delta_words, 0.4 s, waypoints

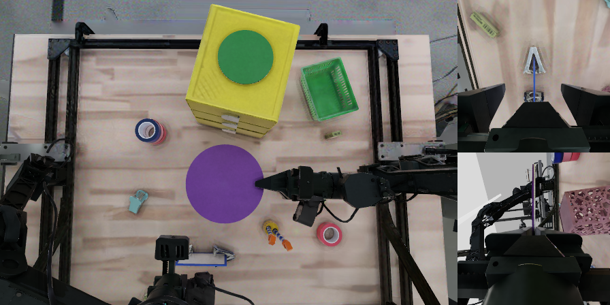R 77 539 -24, -100 5 2, 5 99 -10, 4. L -105 572 -220, -1 100 0, 2 0 100, 78. Camera 699, 2 100 8, 100 -2 0

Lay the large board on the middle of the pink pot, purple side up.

R right 5 down 17 near 5 tipaway 3 tipright 2 close 4 L right 0 open 1
